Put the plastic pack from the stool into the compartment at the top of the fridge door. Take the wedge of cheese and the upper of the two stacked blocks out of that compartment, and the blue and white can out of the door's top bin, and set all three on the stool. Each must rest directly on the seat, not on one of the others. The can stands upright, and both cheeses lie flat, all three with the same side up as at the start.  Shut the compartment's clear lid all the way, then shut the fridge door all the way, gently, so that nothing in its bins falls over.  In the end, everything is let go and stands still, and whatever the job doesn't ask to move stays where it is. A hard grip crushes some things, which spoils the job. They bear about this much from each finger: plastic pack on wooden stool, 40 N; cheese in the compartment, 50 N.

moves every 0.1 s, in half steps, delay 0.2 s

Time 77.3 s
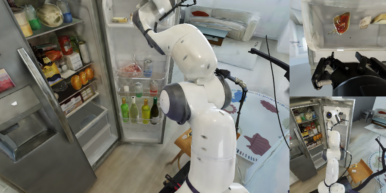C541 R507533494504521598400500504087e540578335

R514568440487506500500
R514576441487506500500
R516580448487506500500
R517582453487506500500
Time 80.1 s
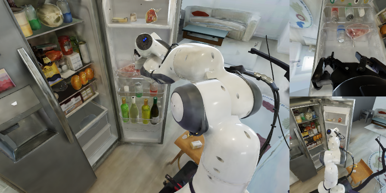C541 R505615477505557582400501505087e545566319

R508542502
R508538500499502502500
R508534500
R506528500
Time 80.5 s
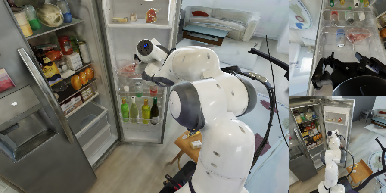C541 R504623479504559581400501504087e545568322

R506518500
R506516500501500502500
R506516500
R508520500e493502502
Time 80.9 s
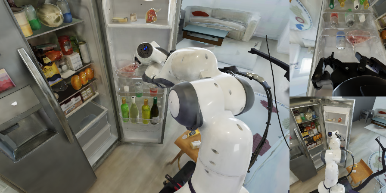C541 R504627479504560580400501504087e545569324

R508522500e491502501
R507518498
R502512494
R502506494
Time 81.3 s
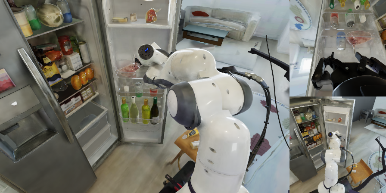C541 R505629480503559580400501503087e544569325

R502504492
R504504493
R504504493
R504502493
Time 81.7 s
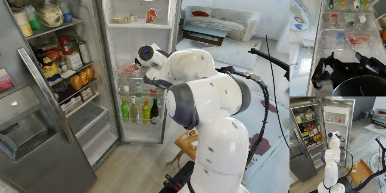C541 R505630480503559580400500504087e543569325

R502498494
R502496494
R501496496
R501496496
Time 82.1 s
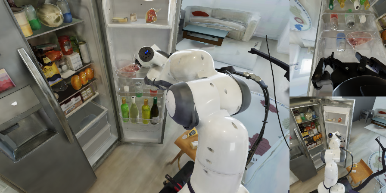C541 R505631480503559581400500504087e543569325

R501498496
hold
hold
hold
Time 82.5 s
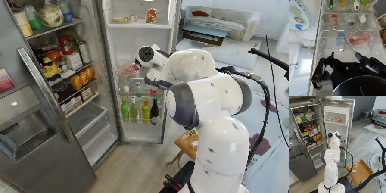C541 R505630480503559581400500504087e543569324

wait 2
R503512518498498499500
R505524533498494499500
R508542555500490500500
R507554578500486500500
R506562596502484501500
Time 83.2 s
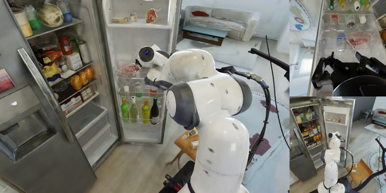C541 R506631480503559580400500503087e544570325

R503564606502484501500
R495562605502486501500
R490554600503490503500
R487538584503492503500
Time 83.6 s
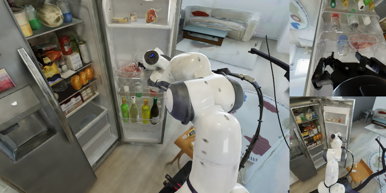C541 R508640488499560580400501498087e544575333

R488530574503494503500
R488522565503496503500
R492520560
R494518555
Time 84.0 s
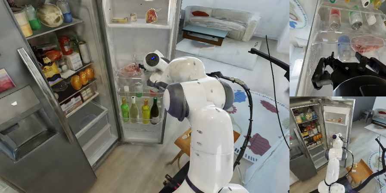C541 R508647496497560580400501496087e544583342

R496518547
R497516543
R498516539
R498516539
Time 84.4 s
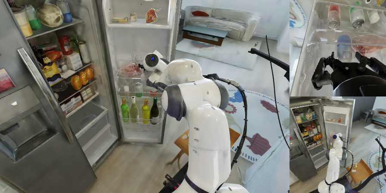C541 R507649501497559581400501495087e543587345

R501518538
R501516536
R501512530
R502508526
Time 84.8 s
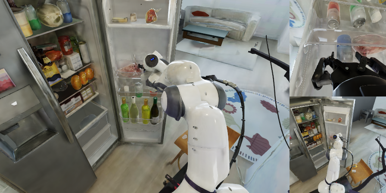C541 R506651503496559581400501495087e543590347

R502506521
R502506520
R502506520
R503508518
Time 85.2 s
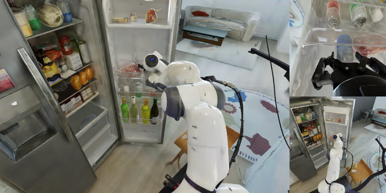C541 R506651504496558581400500495087e543592348

R504508514
R502504507
hold
hold
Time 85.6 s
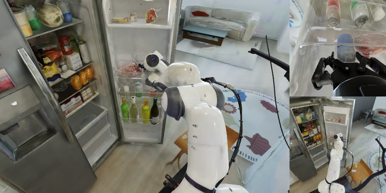C541 R507652507495559581400500494087e544594350

hold
hold
hold
hold
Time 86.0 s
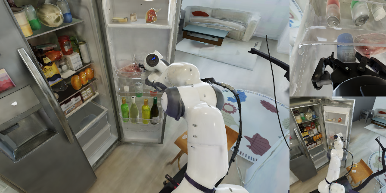C541 R506652507495559581400500494087e544594350

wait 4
R501500496500500500460
R501500496500500500460
R501500496500500500460
R501500496500500500460
R501502496500500500460
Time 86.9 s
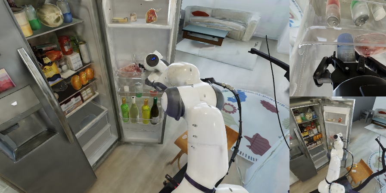C541 R506652507495559581400500494071e544594350

R501502496500500500460
R501502496500500500460
R501502496
hold
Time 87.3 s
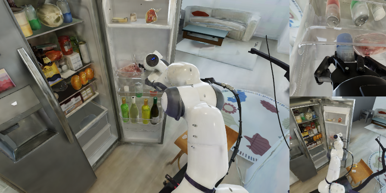C541 R506652507495559581400500494066e544594350

hold
hold
R500484500
R500468500
R500442500
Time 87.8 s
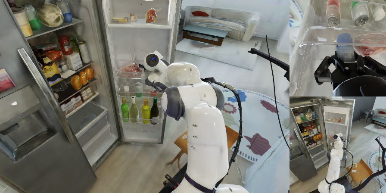C541 R506652507495559581400500494066e544594350

R501416502
R499398504
R499392504
R498406506
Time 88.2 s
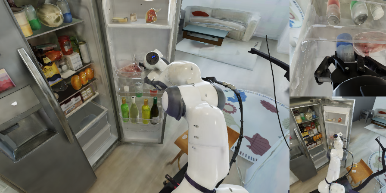C541 R507648506496559580400500495066e544592349

R500422508
R501444511
R500460513
R502468515
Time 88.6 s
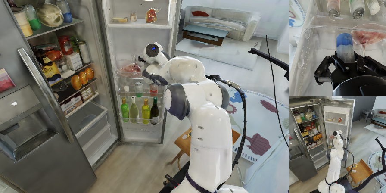C541 R506638505496560580400500495066e545588346

R502472515
R500470515
R500470515
R502472515
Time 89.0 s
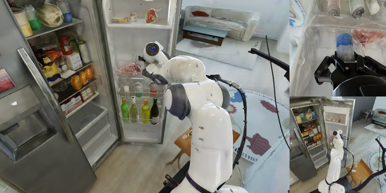C541 R507637505496560580400500495066e546588346

R502478513
R499490510
R498500508
R496506505
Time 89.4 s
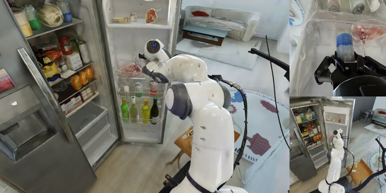C541 R507633506496559581400500494066e546588346

R496508505
R497506503
hold
hold
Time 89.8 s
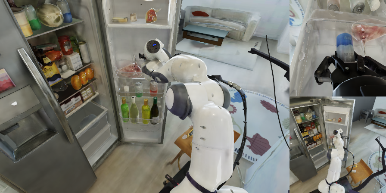C541 R507633506495559581400500494066e546588346

R498496499
R498496499
hold
hold
